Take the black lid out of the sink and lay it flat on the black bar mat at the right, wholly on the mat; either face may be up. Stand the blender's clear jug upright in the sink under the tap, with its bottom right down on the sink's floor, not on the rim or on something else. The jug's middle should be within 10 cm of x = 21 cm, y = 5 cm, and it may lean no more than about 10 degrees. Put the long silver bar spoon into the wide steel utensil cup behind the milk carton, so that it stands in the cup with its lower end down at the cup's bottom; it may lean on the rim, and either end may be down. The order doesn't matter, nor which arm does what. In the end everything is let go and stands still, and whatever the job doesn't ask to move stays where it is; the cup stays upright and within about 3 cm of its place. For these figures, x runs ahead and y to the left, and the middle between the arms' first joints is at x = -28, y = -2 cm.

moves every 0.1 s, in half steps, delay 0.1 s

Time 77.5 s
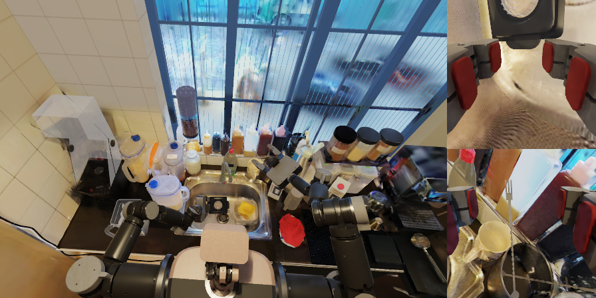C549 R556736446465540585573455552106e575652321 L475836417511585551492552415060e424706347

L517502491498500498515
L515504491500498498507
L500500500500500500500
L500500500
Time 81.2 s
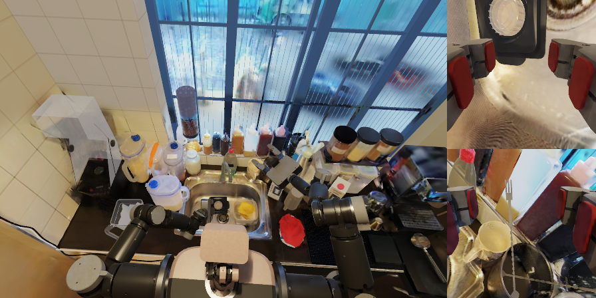C549 R556736446465540585573455552106e575652321 L482838411510586549496550413075e431708343

L504502500
hold
L502502500
L502504502e496514498
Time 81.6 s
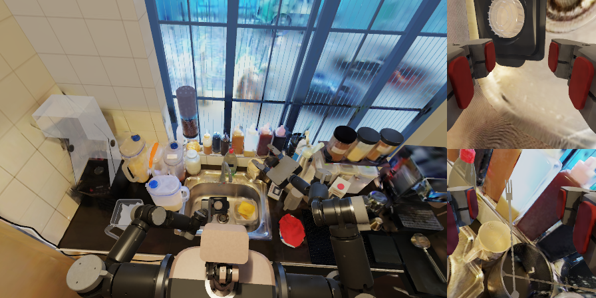C549 R556736446465540585573455552106e575652321 L482839411510586549496550413075e431709342

L502504502e496516496
L504504500
L504504500
L504502500
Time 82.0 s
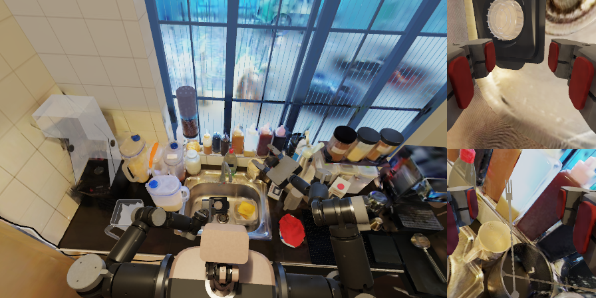C549 R556736446465540585573455552106e575652321 L483839412510586549496550413075e431711342

hold
hold
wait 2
L502502508
L505502514502504498500
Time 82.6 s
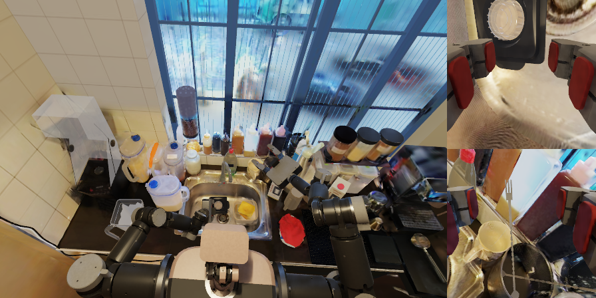C549 R556736446465540585573455552106e575652321 L483840412510586549496550413075e431711342

L505502514
L501502516504502500500
L503500516
L501502516
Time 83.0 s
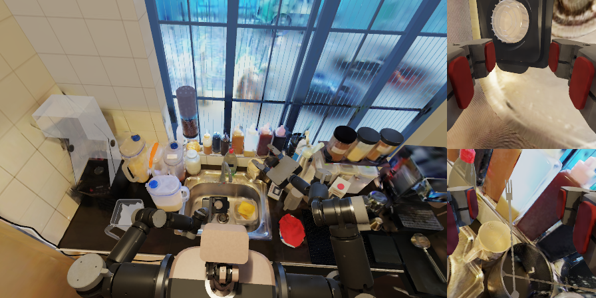C549 R556736446465540585573455552106e575652321 L484840415512585551495552414075e432713341

L501500518
L501500516
L503490518
L501484518
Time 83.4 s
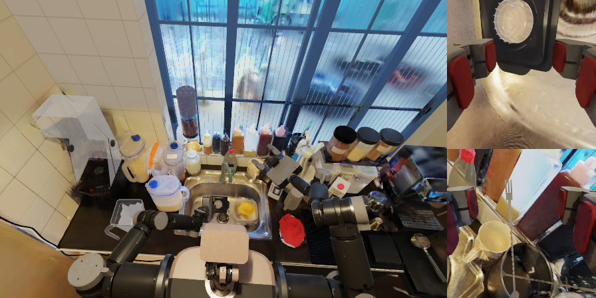C549 R556736446465540585573455552106e575652321 L484841418512586550495551414076e433715340

L501476510
L500470504
L502470502e483480515
L502480502e485492509
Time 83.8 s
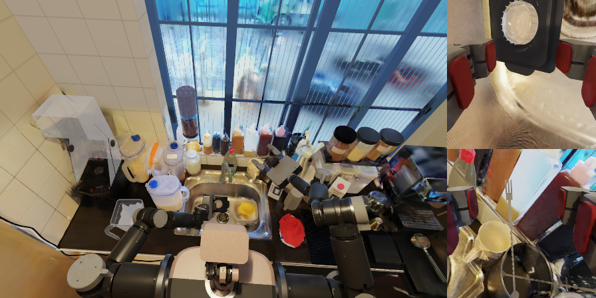C549 R556736446465540585573455552106e575652321 L485836419512586550494551414076e432711341

L502480502
L500474504
L500470506
L500482504
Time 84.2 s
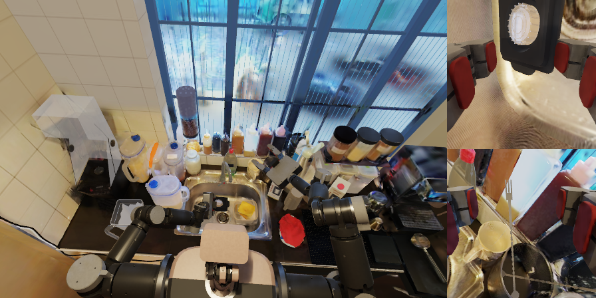C549 R556736446465540585573455552106e575652321 L485831419512586550494551414073e430708343

L500482504500498498505
L500476506
L500478508
L502480504
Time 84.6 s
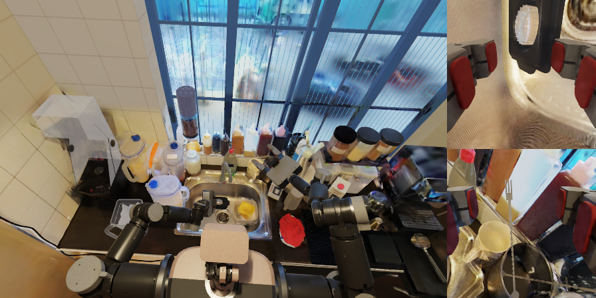C549 R556736446465540585573455552106e575652321 L485827420512585551495551414075e429705344

L500480502504500500500
L500484504506500500489
L500492504504502502488
L500498502502500502487
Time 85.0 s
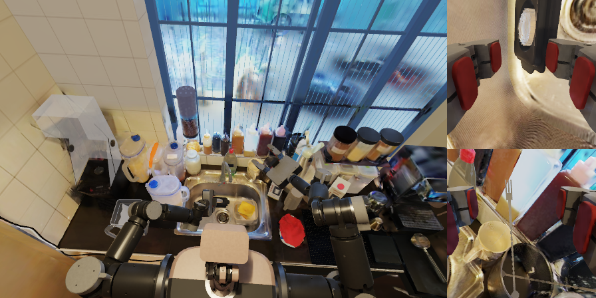C549 R556736446465540585573455552106e575652321 L486824420513584552496553415060e428703345

L500504500502500500493
L500504500500500500516
L498500500500500500489
L500498500500500500491
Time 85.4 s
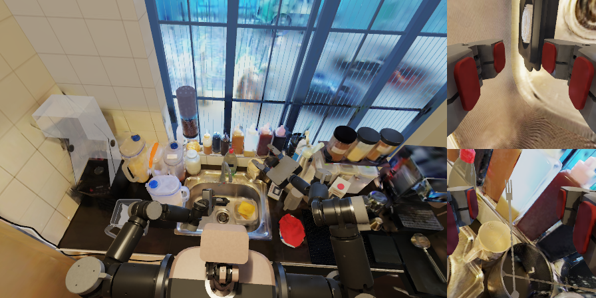C549 R556736446465540585573455552106e575652321 L485823422512584554496554416046e428703345

hold
hold
hold
hold
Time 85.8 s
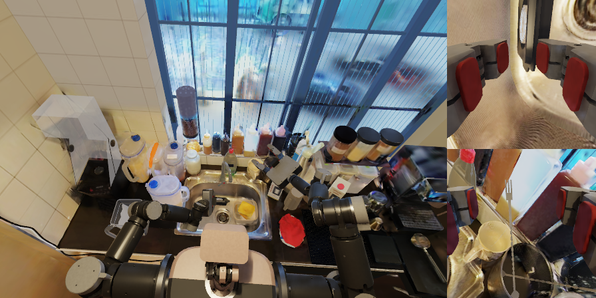C549 R556736446465540585573455552106e575652321 L485823421512584553495554416039e428703345

hold
hold
hold
hold
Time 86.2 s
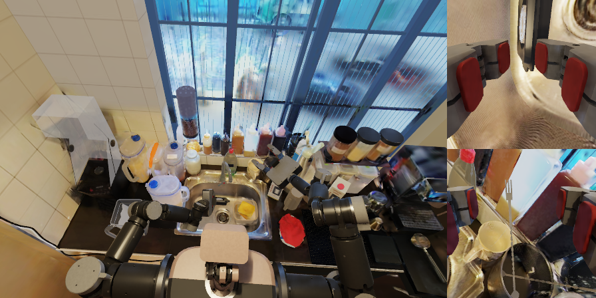C549 R556736446465540585573455552106e575652321 L485823421512584553495554416038e428703345

hold
hold
hold
hold
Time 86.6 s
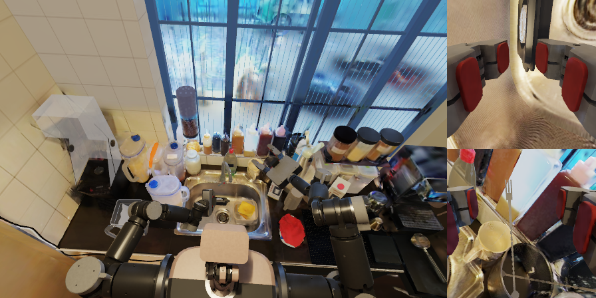C549 R556736446465540585573455552106e575652321 L485824421512584553495554416040e428703345

hold
hold
hold
hold
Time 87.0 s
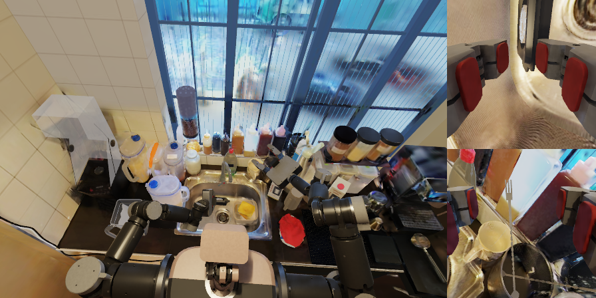C549 R556736446465540585573455552106e575652321 L485824421512584553495554416039e428703345

hold
hold
hold
hold
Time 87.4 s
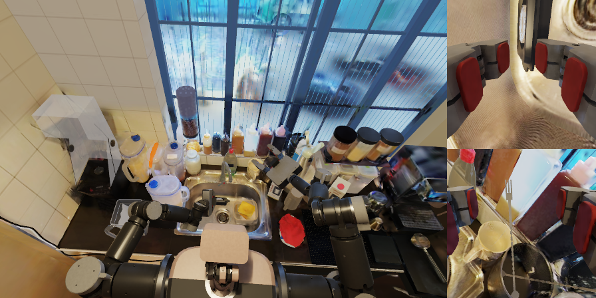C549 R556736446465540585573455552106e575652321 L485824421512584553495554416038e428703345

hold
hold
hold
hold
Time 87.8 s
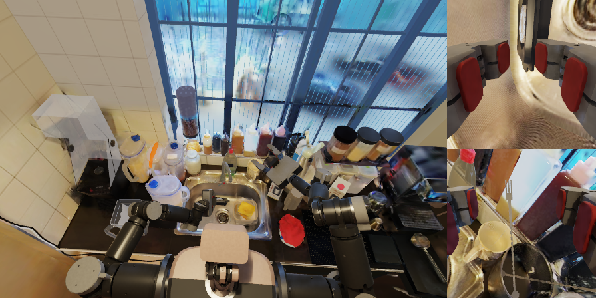C549 R556736446465540585573455552106e575652321 L485824421512584553495554416039e428703345

hold
hold
hold
hold
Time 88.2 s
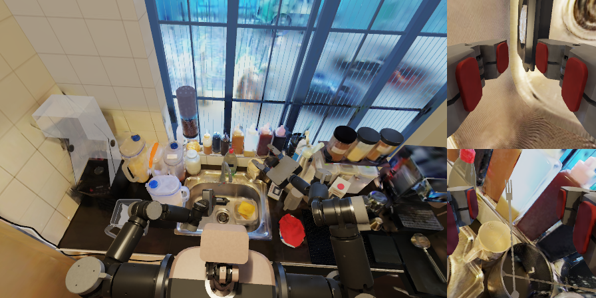C549 R556736446465540585573455552106e575652321 L485824421512584553495554416040e428703345

hold
hold
hold
hold
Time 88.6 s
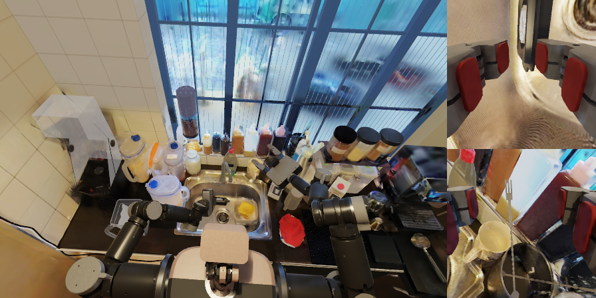C549 R556736446465540585573455552106e575652321 L485824421512584553495554416039e428703345

hold
hold
hold
hold
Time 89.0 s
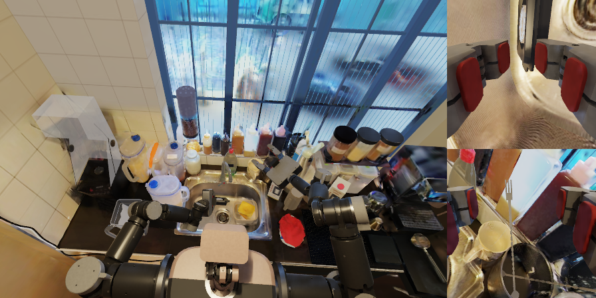C549 R556736446465540585573455552106e575652321 L485824421512584553495554416039e428703345

hold
hold
hold
hold
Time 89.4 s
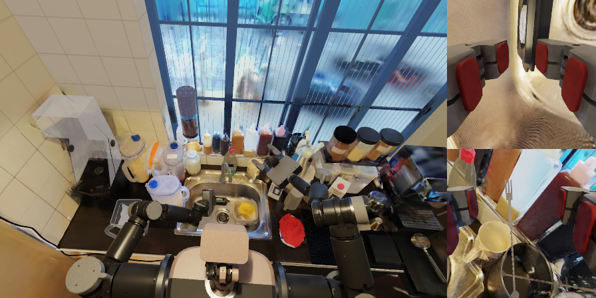C549 R556736446465540585573455552106e575652321 L485824421512584553495554416040e428703345

hold
hold
hold
hold
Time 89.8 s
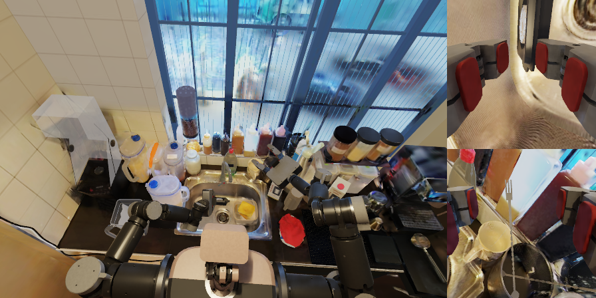C549 R556736446465540585573455552106e575652321 L485824421512584553495554416039e428703345

hold
hold
hold
hold
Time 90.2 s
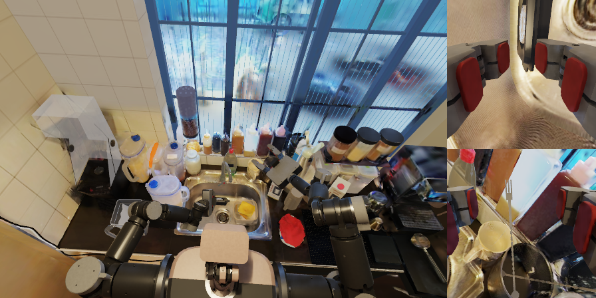C549 R556736446465540585573455552106e575652321 L485824421512584553495554416038e428703345

hold
hold
hold
hold
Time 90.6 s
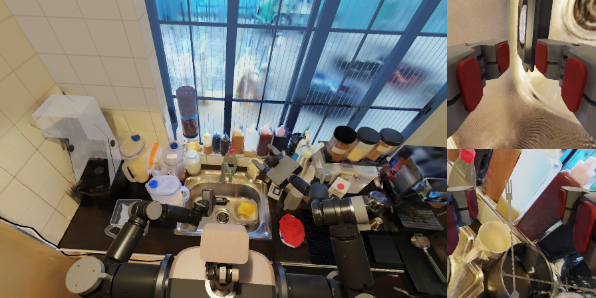C549 R556736446465540585573455552106e575652321 L485824421512584553495554416039e428703345

hold
hold
hold
hold
